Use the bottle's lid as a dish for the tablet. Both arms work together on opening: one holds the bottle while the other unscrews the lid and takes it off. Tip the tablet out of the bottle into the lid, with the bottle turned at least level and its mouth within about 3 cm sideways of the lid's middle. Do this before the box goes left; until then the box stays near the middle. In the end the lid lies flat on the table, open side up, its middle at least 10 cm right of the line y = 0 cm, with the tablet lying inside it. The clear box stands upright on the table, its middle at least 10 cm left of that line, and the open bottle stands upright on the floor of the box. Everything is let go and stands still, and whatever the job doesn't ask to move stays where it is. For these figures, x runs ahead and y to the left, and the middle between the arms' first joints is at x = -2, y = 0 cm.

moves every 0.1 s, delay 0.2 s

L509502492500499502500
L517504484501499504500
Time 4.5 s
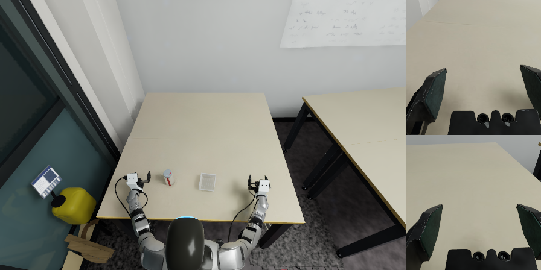C547 R575738390507502600600503493082e549729307 L407740401504512599599488497082e428726316

L534500473502498506500
L542494468504497507500
L553493468505497506500
L556492473505497506500
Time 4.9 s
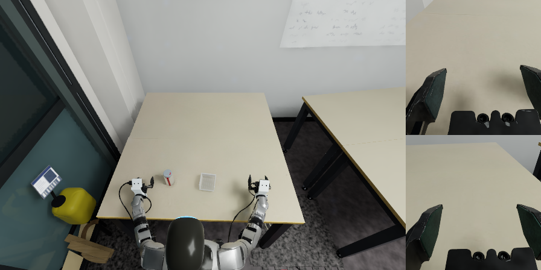C547 R575738390507502600600503493082e549729307 L414745393501515599600493500082e431735306

L559494481503496505500
L559497486502496504500
L549499491501497502500
L538501493
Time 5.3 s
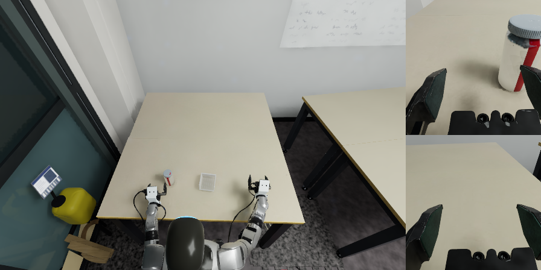C547 R575738390507502600600503493082e549729307 L434745384496511599600498504082e441744293

L521501496
L510502497
L503502498
L502503498
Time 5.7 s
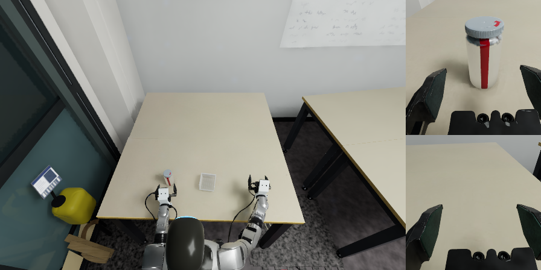C547 R575738390507502600600503493082e549729307 L445744382494510599600500507082e447746291

L502503498
L502503498
L501501499
hold
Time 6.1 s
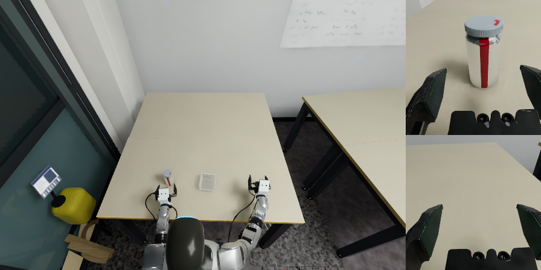C547 R575738390507502600600503493082e549729307 L445745382493510599600500507082e447746291

hold
hold
R495497498500498494500 L501505510
R490495495500496488500 L501510520
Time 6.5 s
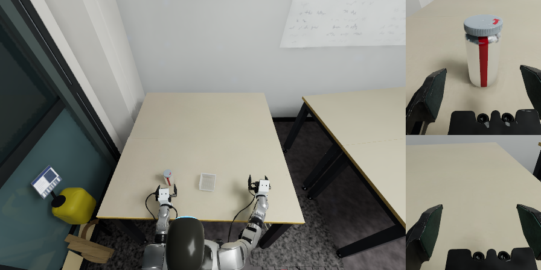C547 R575738390507502600600503493082e549729307 L446745382493511599600500507082e447746291

R480489491501492477500 L500513533
R474483489502490470500 L498514538
R469478488503487464500 L495512536499498500495
R466477487503486462500 L494510530499498500495
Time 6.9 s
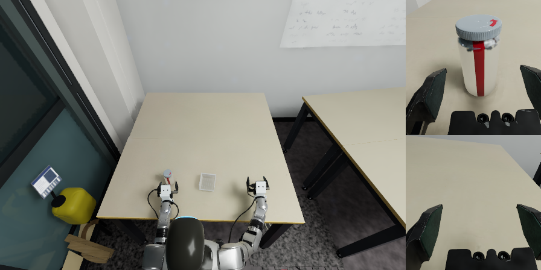C547 R571738387502502600599486499082e550731303 L447747390494510599600500506082e448744298

R465478486503486461500 L495506518499499500460
R465479486503486461500 L496503509500500500460
R466479486503487461500 L498500503501500500460
R467479485503487461500 L499497503501500500460
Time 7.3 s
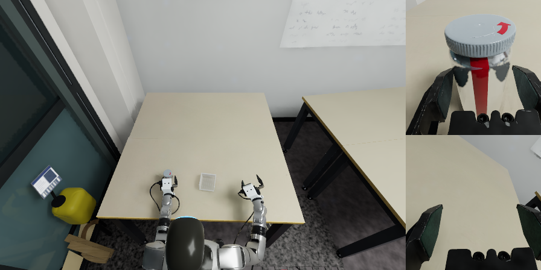C547 R560732383485504599582445514082e554730295 L446750399492512599600500508059e449741307

R468481484504487462500 L499497502501500500460
R469482484505487462500 L499497502500500500460
R469484483509487463500 L499484502
R469485483513487465500 L499471502
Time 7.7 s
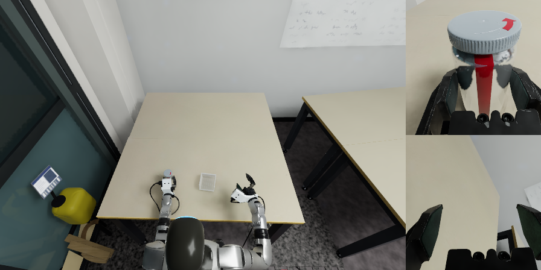C547 R548725377471511595544413524082e559726290 L446751399493511599600500507053e448740308

R469486482516485466500 L507454493500504499490
R469486482517485466500 L515448485498509498490
R469487482518484466500 L532459468494518496490
R470487482518484467500 L545476456490525494490
